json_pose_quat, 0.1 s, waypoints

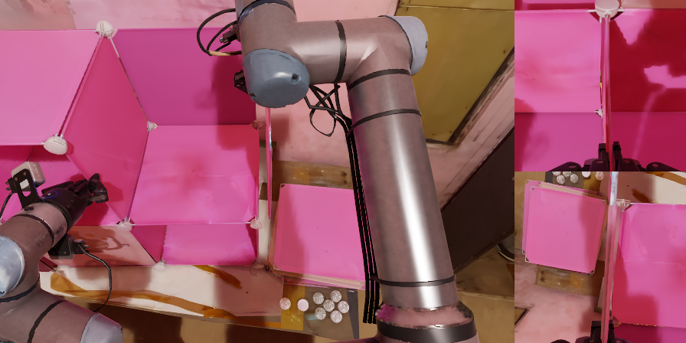R 581 -1 698, 27 -3 -96, -12 99 -7, 6. L 405 370 580, 82 10 -57, -12 99 0, 6. Camera 85 -34 1187, 53 6 -84, 11 -99 0
{"right": {"position": [0.581, -0.001, 0.698], "rotation": [0.133, -0.062, 0.989, -0.025], "gripper": 0.006}, "left": {"position": [0.405, 0.370, 0.580], "rotation": [0.463, -0.053, 0.884, 0.030], "gripper": 0.006}}

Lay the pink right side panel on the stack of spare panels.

{"right": {"position": [0.583, -0.021, 0.711], "rotation": [0.132, -0.061, 0.989, -0.027], "gripper": 0.000}, "left": {"position": [0.405, 0.369, 0.581], "rotation": [0.461, -0.054, 0.886, 0.028], "gripper": 0.000}}
